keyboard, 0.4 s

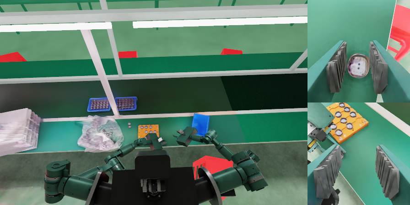R 174 1266 562, -56 69 46, 63 0 77, 39. L 84 1414 552, 73 63 27, 37 -2 -93, 25. Camera 1440, 0 82 57, 100 1 0

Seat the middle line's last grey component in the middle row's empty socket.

R> x2 L> a35 r42 w17 q6 x25
